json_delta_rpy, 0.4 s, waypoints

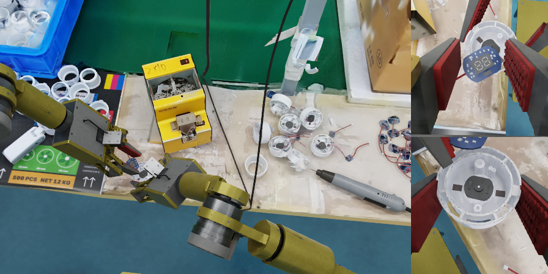R 395 128 69, 33 54 -77, 85 -53 -1, 51. L 404 151 119, 4 -47 -88, -100 -7 -1, 34. Camera 68 -45 947, 45 5 -89, 11 -99 0

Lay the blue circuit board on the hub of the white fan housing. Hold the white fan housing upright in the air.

{"right": {"position": {"x": -0.1, "y": -0.3, "z": -0.4}, "rotation": {"roll": -0.2, "pitch": 0.0, "yaw": 0.0}, "grip": 0.56}, "left": {"position": {"x": -2.0, "y": -18.5, "z": -12.4}, "rotation": {"roll": 0.1, "pitch": 0.0, "yaw": -0.9}, "grip": 0.34}}
